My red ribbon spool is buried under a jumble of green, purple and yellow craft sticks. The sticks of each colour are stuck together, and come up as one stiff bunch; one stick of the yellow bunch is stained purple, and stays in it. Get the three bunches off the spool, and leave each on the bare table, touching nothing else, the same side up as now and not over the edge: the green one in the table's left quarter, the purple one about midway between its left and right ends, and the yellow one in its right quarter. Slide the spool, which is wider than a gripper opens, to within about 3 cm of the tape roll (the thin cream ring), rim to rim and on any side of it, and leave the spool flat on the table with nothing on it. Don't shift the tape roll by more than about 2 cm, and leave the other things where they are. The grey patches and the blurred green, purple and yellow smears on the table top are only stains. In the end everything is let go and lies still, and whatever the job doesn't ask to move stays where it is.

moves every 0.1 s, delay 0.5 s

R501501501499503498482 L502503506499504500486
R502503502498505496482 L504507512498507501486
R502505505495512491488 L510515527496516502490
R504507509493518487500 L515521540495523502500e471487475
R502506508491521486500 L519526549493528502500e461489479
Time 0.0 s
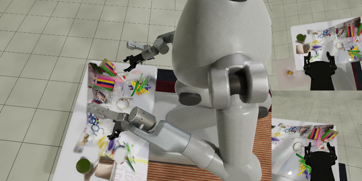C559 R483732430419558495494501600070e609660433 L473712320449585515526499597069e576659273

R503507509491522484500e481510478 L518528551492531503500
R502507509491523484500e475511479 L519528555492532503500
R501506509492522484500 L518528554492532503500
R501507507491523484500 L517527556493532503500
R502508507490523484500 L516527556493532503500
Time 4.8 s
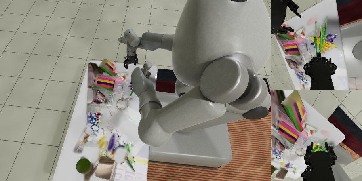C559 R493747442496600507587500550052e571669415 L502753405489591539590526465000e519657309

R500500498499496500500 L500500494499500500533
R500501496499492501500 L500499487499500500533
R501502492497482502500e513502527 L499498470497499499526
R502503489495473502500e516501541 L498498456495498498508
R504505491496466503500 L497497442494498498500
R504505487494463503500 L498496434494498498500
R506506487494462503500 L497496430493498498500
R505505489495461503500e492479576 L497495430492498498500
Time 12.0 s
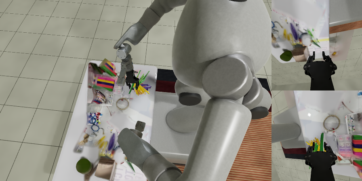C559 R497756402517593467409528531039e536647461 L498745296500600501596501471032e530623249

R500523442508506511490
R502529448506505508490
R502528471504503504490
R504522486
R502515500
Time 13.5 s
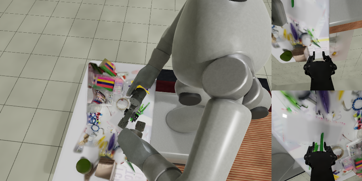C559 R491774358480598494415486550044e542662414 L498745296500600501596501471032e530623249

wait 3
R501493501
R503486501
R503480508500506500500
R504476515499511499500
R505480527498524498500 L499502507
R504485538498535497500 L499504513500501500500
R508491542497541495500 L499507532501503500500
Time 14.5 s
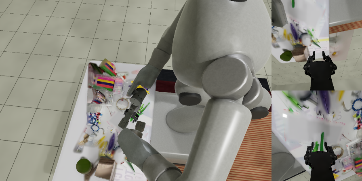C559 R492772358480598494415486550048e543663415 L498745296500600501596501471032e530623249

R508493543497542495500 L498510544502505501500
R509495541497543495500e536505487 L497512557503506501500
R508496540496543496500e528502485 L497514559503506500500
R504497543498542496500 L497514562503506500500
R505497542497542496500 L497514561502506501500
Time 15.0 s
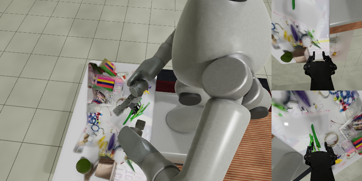C559 R493762371481598501440488579048e555667422 L498746300500600501595501470032e528625252

R505498540497542496500 L498513562503506501500
R505499542497543496500e503499493 L499513561503506500500
R504499542498542497500e498500502 L498513560503505500500
R502499546499541497500 L497513561503505501500
R500500541499536497500 L498513558503506501500
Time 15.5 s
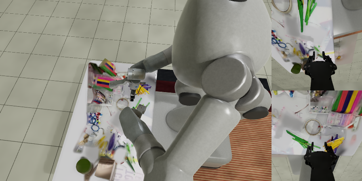C559 R495759393491599507510493599048e571669415 L497752326499600504592503461032e519637266

R499500534499532498500 L499512555503506500500
R499500522499522499500e494502512 L499508539502503500500
R500500515499513499500e497502515 L500505525501502500500
R499500510501505499500 L500502511
R498500504 L500500505
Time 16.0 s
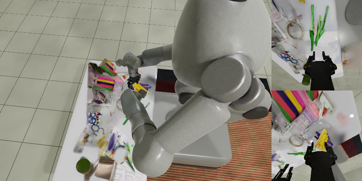C559 R498759414503600505574494567048e572669411 L496759355498600509588506452032e513647286

R498499501
R499499501
hold
hold
L500509501
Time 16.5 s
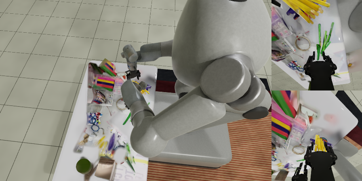C559 R498759422507600502590493543048e570669414 L495762369498599512585507448032e513651299

L499518501499500500500
L500523501
L501523503
L501517502
L501511501
L500506501
L501504500
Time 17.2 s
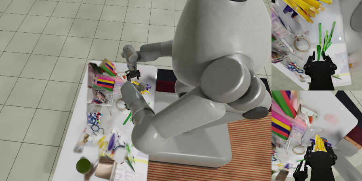C559 R498759422507600502590493542048e569669414 L495767369499599511585507448032e514652302

L500503501500500501468
L500502500500500501468
L501501500500500500479
L500501500500500500481
L500501500500500500481
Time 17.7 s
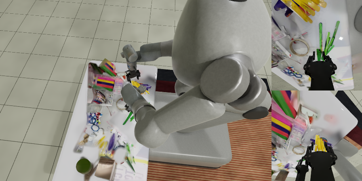C559 R498759422507600502590493543048e569669414 L495773370499599511585507449032e516655307

L500501500500500500481
L501494499
L501488499
L498481490
L495479481
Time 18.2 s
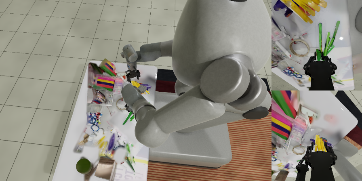C559 R498759422507600502590493543048e569669414 L495774370498599511585507449020e516655307

L493484460
L493490446500499500490
L492494434499498500490
L492494434499497501490
L492496433
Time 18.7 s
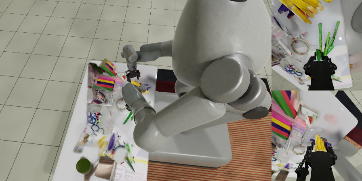C559 R498759422507600502590493543048e569669414 L496769368499599511585507448020e515653302

L493498433
L493499432499498500490
L493500432499497500490
L493501433
L493502432499498501490
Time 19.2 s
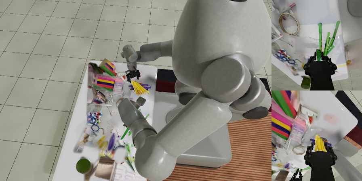C559 R498759422507600502590493543048e569669414 L493765345498599511586507450020e515647282

L494504432499497501490
L495507432499497500490
L496510443
L496511454
L498514477
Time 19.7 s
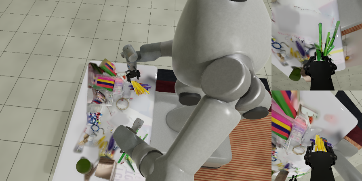C559 R498759422507600502590493543048e569669414 L490764310498599511587507452020e522637264

L499515491
L500513503
L499509502
L499504501
hold
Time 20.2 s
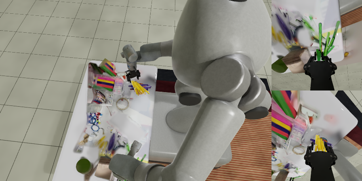C559 R498759422507600502590493543048e569669414 L488769283498599510589507454020e526635258

L499500501500499500514
L499500501500499500510
L499500501501499500508
hold
hold
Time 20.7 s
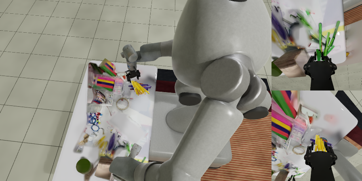C559 R498759422507600502590493543048e569669414 L488773282498600510589506454020e526638261

hold
hold
hold
hold
hold
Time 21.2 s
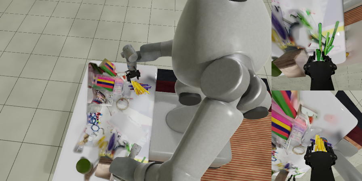C559 R498759422507600502590493543048e569669414 L488774282498599510589506455029e526638261

hold
R500505501 L500493499
R500509502 L500486498
R501517504500502500500 L500474496
R501522504e495501521 L501465495
R503519503e496501523 L503457495
R503514506 L504453494
R501510501 L505453494
R501508500 L505454494
R501506500e498500512 L503465496
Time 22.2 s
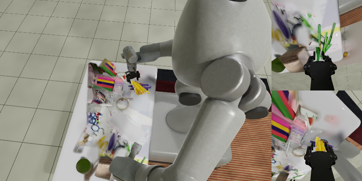C559 R498762423506600502591494541048e568669415 L489769282498599511589506455029e527635258

R501504500e498500514 L500476497
R501502502 L500489498
L499496498
R500501499500501500460
R500500499500501500460e499500510
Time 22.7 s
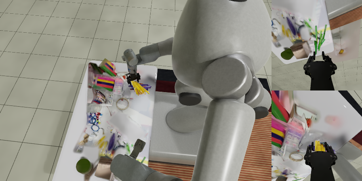C559 R498769423506600502591493540048e566669421 L493745280498599511589506455029e535619245

R500500499500500500462e499500510
R501500503501499500462
R501500501500500500462
hold
hold
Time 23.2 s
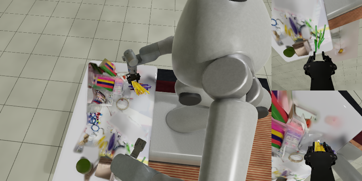C559 R498770423506600502591493540038e566669425 L493741279498599511589507455029e538616244

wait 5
R500493500
R500486500
R499484507500497500490
R500485515500495501490
R499492535501489502490e508497532
R500499549501483503490e507494542
R500503560502480504490
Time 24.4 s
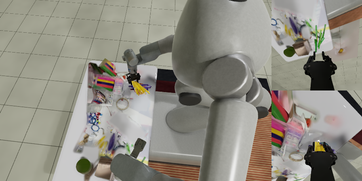C559 R499768424506600503591493540038e567669428 L493741279498599511589507455029e538615243

R500505557501481504490
R503513547502485502490
R502518538502488501490
R500520519501494500490
R500519509
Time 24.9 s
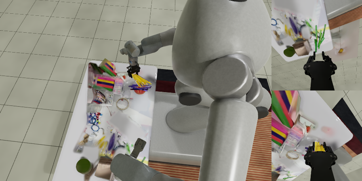C559 R498764438502600503582497557038e570668439 L493741279498599511589507455029e538615243

R499515499
R499510497
R499505499
R499502498
R499501498500499501514
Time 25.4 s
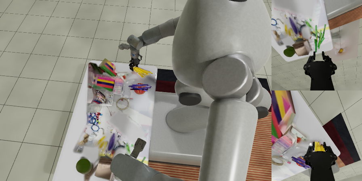C559 R499772456498600504569498572038e568664451 L493741279498599511589507455029e538615243

R499500498500499501514
R500500498500500500512
R500500500
hold
hold
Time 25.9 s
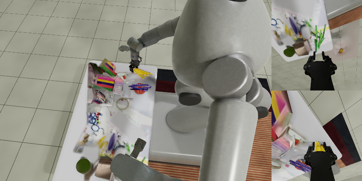C559 R499775456498600504569498573039e565664450 L493741279498599511589507455029e538615243

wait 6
R500494500
R500488500
R501479491499494500506
R503473482499489500506
R503478466500481501500
R504485454500474500500
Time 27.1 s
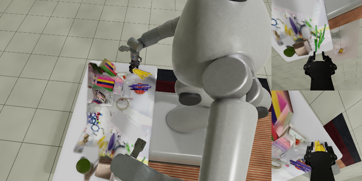C559 R498775455498600504569498573051e566664450 L493741279498599511589507455029e538615243

R505493444499470499500
R503497443499469500500
R502498446499471500500
R502497451499473500500
R500496466499481500500
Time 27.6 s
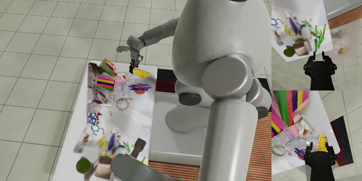C559 R499765445497600503553499585056e571664451 L493741279498599511589507455029e538615243

R500497477499488500500
R499499490500495501500e493497505
R500499495e495497506
R499499503
R500500502
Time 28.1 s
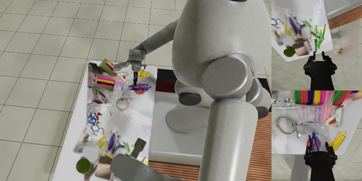C559 R501763420497600501507500600056e568665450 L493741279498599511589507455029e538615243

hold
hold
hold
R498503500
R494506499
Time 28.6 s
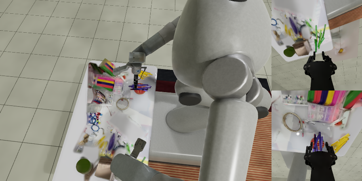C559 R500762416497600500500500600056e565664451 L493741279498599511589507455029e538615243

R489513499
R487517497500499500500
R492515498e481497497
R496512499e486497499
R498509501
R499508502
R499505498
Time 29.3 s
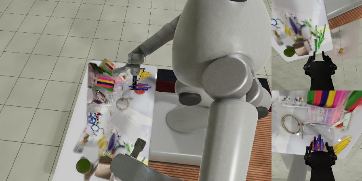C559 R498766416497600500499500600056e562664450 L493741279498599511589507455029e538615243

R500503499
R499502499
hold
R500500499500500500460
R500499498500500500460
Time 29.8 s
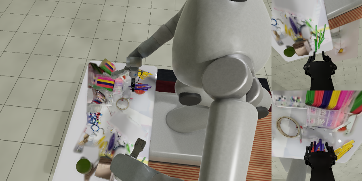C559 R496772415497600500499500600056e557663448 L493741279498599511589507455029e538615243

R500499499500500500460
R500499498499500500460e497498503
R500500499499500500460
R499500502501499500460
hold
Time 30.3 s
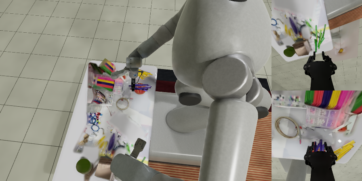C559 R496772416497600500499500600045e556663448 L493741279498599511589507455029e538615243

hold
hold
hold
hold
hold
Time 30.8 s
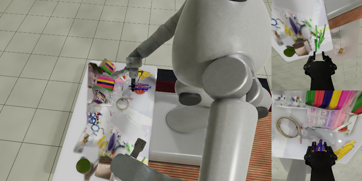C559 R496772415497600500499500600044e556663449 L493741279498599511589507455029e538615243

hold
R500494500
R500488500
R499484494499502500490
R499483490
R498490473499504501490
R496497458499507502490
R496500443498509501490
R496501440498509501490
R495501438498509501490
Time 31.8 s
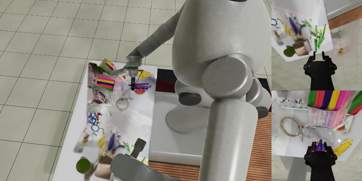C559 R496767414497600501499499600044e557663448 L493741279498599511589507455029e538615243

R495501441499509501490
R494501443499509501490
R495502445499508501490
R496508459499506501490
R497513470499504501490
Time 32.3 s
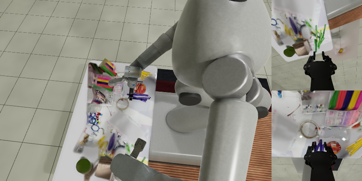C559 R494766395495600501510500599044e556667436 L493741279498599511589507455029e538615243

R499516488e477489488
R498514496
R496511505
R496508503
R497504500e484492501
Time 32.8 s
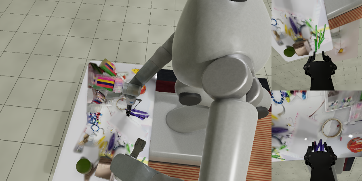C559 R491769367493600500525502597044e549665414 L493741279498599511589507455029e538615243

R495500503
R497499501501499501514
R499500500500500500512
R500500501500500500511
hold
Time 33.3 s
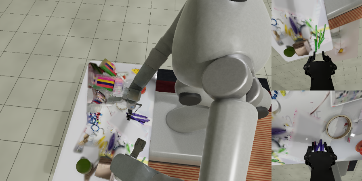C559 R492775365493600500527502596044e540661411 L493741279498599511589507455029e538615243

hold
hold
hold
hold
hold
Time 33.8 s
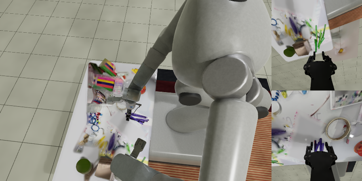C559 R491775365492600501526501597055e538659411 L493741279498599511589507455029e538615243

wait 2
R500493500
R501485500
R507480511499497500500
R514477524499493501500
R522484543500488501500
R527490551500484502500
R529497558501483502500
R530499557501483502500
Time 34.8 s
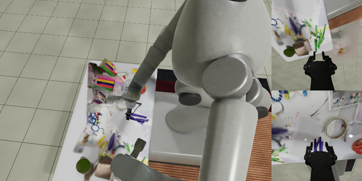C559 R492771366492600501525501597055e539660417 L493741279498599511589507455029e538615243

R529500557501483502500
R530501557501483501500
R528502555501484501500e522480544
R526502552501485501500e521479538
R520502537500490500500
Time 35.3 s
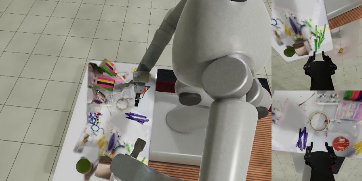C559 R503765387489599498501502600055e548660447 L493741279498599511589507455029e538615243

R513502525501494500500
R505500509500497501500
R500500503
hold
hold
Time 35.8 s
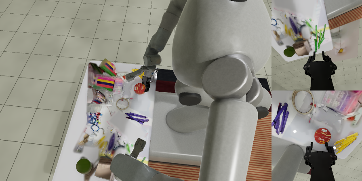C559 R515765411487599496474501597055e556652469 L493741279498599511589507455029e538615243

hold
R499504500
R499509500
R500516499500499500500
R500521499
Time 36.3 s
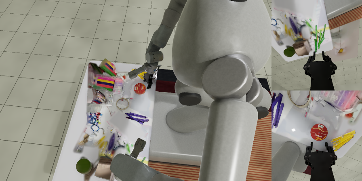C559 R519766417487599495469500595055e558649472 L493741279498599511589507455029e538615243

R500517499
R498511498
R493505496
R489502494
R481500492
R476499490
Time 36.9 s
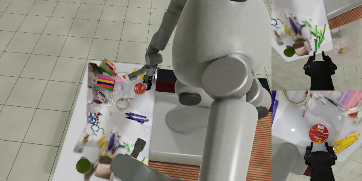C559 R518771418487599495468500595055e557651470 L493741279498599511589507455029e538615243

R470498489
R468499488
R471499489
R475498490
R482499493
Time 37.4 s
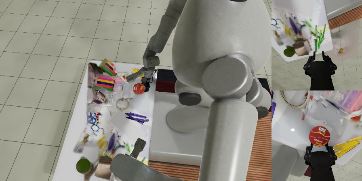C559 R514774416487599496468500595055e554653466 L493741279498599511589507455029e538615243

R485499494
R492499497
R495498498
R498499499
R498499498e504503498
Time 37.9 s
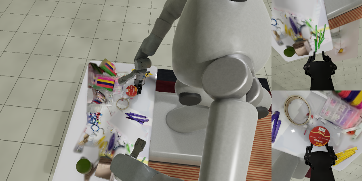C559 R502774412487599496468500595055e547654460 L493741279498599511589507455029e538615243

R498499498e504503498
R500500498
hold
hold
hold
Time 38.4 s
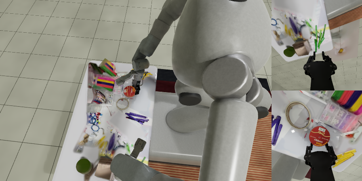C559 R499774411487599496468500595055e546655458 L493741279498599511589507455029e538615243

R505498501
R511496502
R514483505
R514472506
R514459506
R515451506
R513450505
